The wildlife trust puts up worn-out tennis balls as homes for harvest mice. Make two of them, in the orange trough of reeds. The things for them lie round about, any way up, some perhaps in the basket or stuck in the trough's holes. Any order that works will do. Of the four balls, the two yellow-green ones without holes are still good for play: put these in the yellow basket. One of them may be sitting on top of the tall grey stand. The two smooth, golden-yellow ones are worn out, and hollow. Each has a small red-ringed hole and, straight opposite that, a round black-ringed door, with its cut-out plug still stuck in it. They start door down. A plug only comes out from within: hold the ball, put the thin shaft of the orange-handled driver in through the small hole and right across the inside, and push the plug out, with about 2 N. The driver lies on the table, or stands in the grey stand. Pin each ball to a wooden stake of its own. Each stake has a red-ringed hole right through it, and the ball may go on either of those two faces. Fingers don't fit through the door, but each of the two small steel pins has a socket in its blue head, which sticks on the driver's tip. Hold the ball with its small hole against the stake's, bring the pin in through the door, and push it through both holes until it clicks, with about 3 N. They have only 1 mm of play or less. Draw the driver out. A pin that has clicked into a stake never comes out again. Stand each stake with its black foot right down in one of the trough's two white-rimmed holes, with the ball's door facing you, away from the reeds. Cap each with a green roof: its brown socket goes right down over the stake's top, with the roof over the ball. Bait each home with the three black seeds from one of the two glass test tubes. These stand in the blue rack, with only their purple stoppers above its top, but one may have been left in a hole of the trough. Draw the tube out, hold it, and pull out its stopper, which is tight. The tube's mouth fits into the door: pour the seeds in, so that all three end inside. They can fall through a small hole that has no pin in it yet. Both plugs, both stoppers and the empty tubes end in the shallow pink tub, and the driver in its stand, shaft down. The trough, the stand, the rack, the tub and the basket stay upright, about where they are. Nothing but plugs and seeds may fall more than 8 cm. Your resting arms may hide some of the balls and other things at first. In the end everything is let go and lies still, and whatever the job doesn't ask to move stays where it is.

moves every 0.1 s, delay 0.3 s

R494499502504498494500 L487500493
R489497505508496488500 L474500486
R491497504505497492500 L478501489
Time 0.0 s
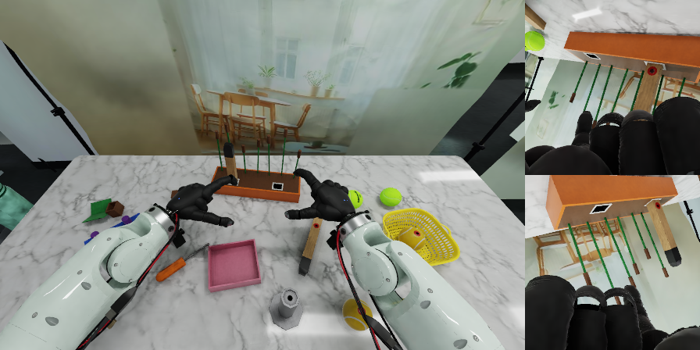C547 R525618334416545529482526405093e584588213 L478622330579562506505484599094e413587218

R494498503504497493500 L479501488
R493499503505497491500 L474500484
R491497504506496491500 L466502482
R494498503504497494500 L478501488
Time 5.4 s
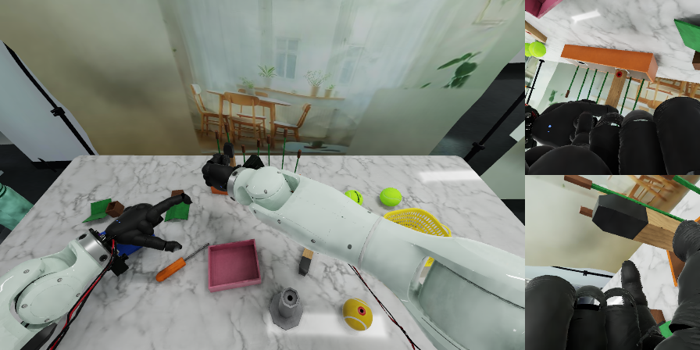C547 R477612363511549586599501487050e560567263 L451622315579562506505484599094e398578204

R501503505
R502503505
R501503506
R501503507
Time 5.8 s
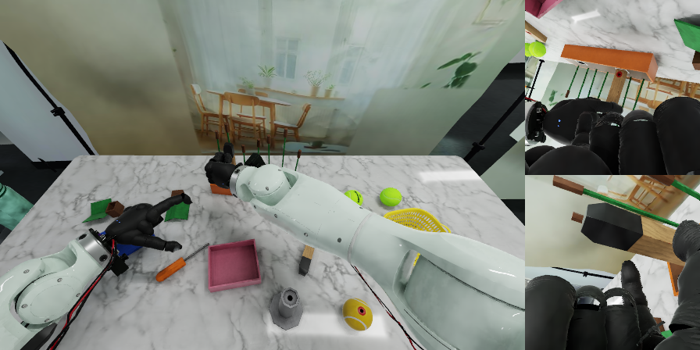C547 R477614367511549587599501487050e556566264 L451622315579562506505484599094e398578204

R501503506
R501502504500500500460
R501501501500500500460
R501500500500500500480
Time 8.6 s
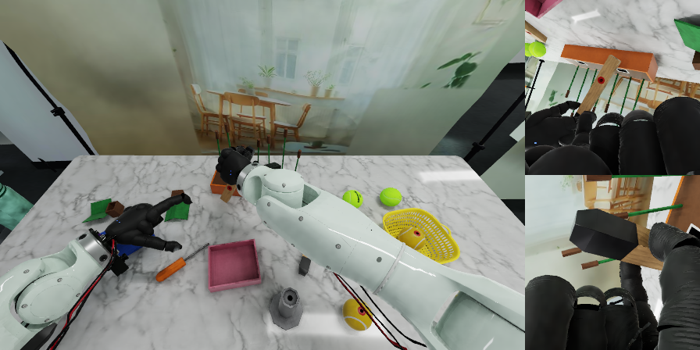C547 R489611358512577563581528449024e566576254 L451622315579562506505484599094e398578204

R508513489491511513490
R507513488491510513490
R508513488491511513490
R509513489491511513490
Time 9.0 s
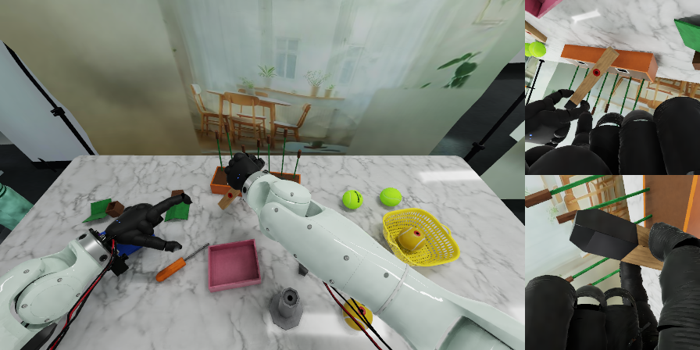C547 R493617354507586550566534433024e566580248 L451622315579562506505484599094e398578204

R508513488491511513490
R509513489491511512490
R508513489491510513490
R509513489491511513490
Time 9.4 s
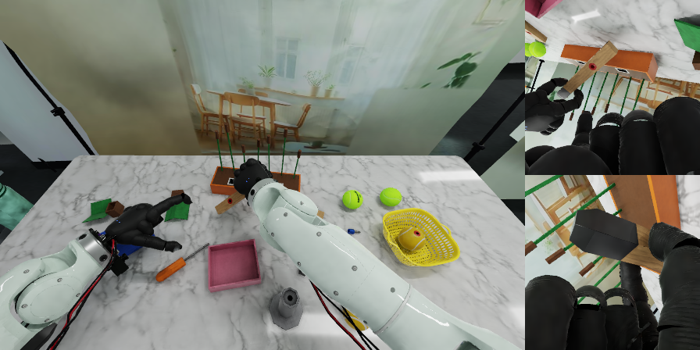C547 R497622349498592538548534419024e566585242 L451622315579562506505484599094e398578204

R509513489491511512490
R508513489491511512490
R509513489491511513490
R508514489491511513490
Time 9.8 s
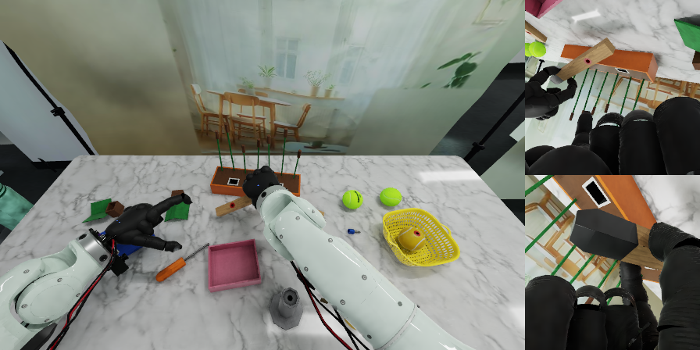C547 R502628344486595527529529409024e565588236 L451622315579562506505484599094e398578204

R509515490491511512490
R508515490491511512490
R508515491491511513490
R508516491491511513490
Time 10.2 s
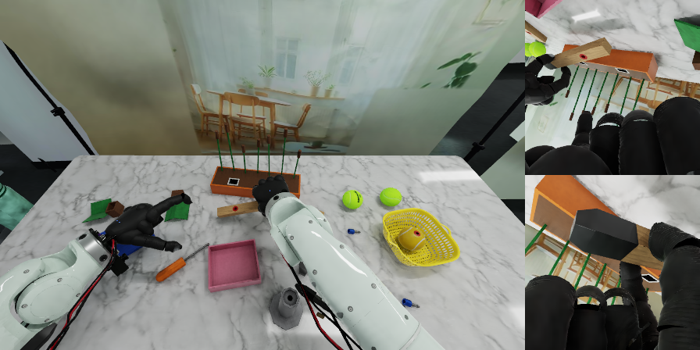C547 R505634340473595517509520402024e563590231 L451622315579562506505484599094e398578204

R508517492491512512490
R507518492491511512490
R503511495495506507490
R503510498498503502490
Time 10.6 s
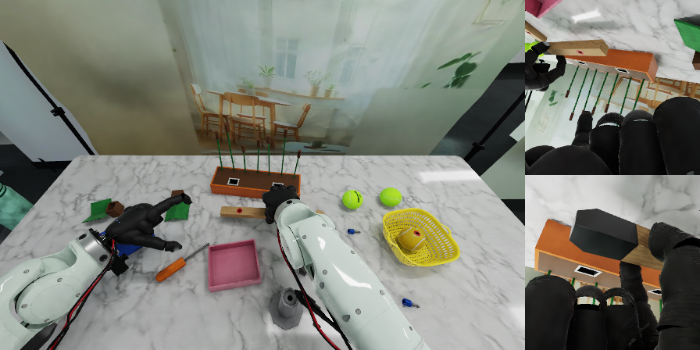C547 R509640336458590511491507401024e561592226 L451622315579562506505484599094e398578204

R500511499
R500512498
R500510498
R499507499
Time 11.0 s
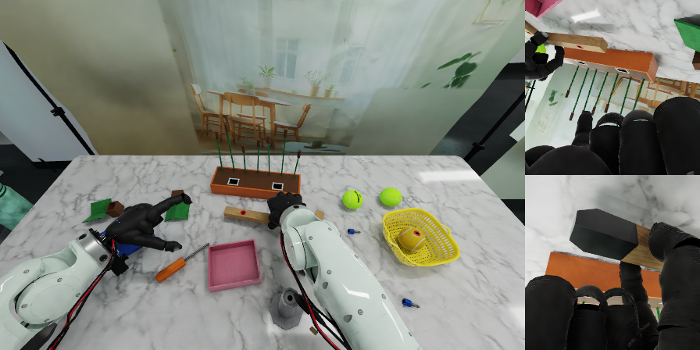C547 R510645335451587509483500402024e559593224 L451622315579562506505484599094e398578204

R499506499
R498506500
R498507500
R498507500
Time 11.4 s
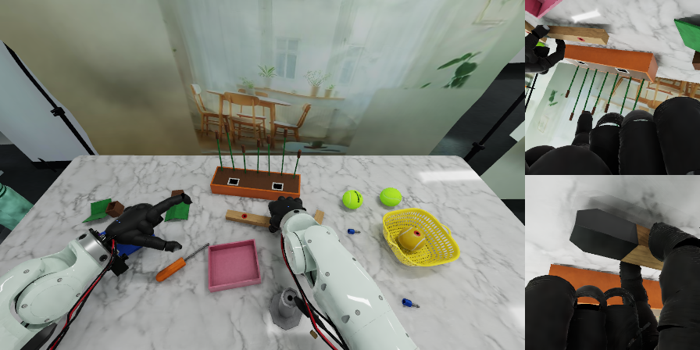C547 R511649334452587508482500402024e558593224 L451622315579562506505484599094e398578204

R498503500500500501527
R498501500500500501527
R499501499500500501517
hold
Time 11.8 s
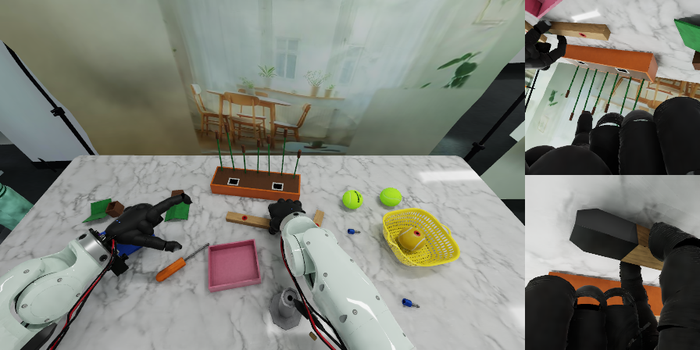C547 R511651334451587509482500402025e558593225 L451622315579562506505484599094e398578204

hold
hold
hold
hold
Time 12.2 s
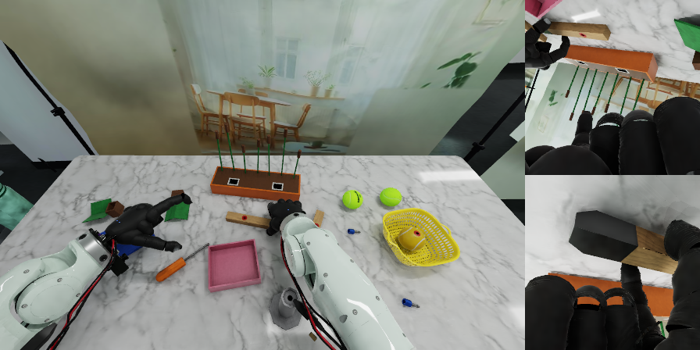C547 R511652334451587509482500402043e558593224 L451622315579562506505484599094e398578204

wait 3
R505486499 L510503508499501505500
R510472498500499499500 L520507517498502511500
R508478501 L517501514500502507500
R506488500502493499500 L519500515500502507482
R507492497501487497500 L523508520498502512482
R510492499502489496500 L524504519499503509494
R508491500503489496500 L523504520500503509483
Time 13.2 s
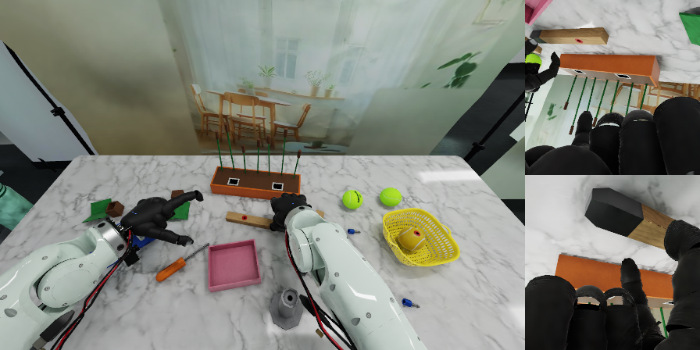C547 R513644334451587508485500401043e562593223 L456625320571571503508487599089e400580210

R508493497502486496500 L524509522499502513483
R509493499502489497500 L524505519499502510495
R510493500502489497500 L525504519499502510490
R509494497502486496500 L525509521498502513490
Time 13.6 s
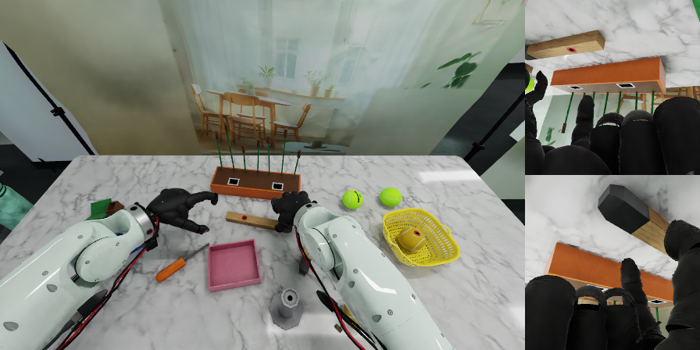C547 R516642332454589500503502400043e568591224 L465629327558582499514491599062e405582219

R510495499503489496500 L524506518498503509500
R510495499502489497500 L522511516499502508500
R511495497502486496500 L521520516499502509500
R511496499502489496500 L520517511499502507500
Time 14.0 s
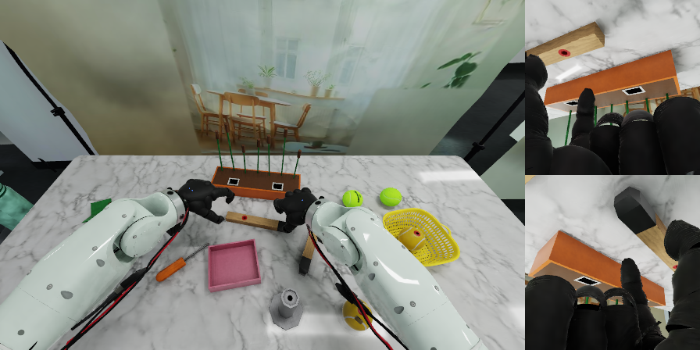C547 R519639331458591495521504402043e575589226 L475632335543590495518496598048e413583230

R511497497502488496500 L509507506499501503500
R513496496503483496500 L502502502
R517496497503482495500
R518496497503483494500
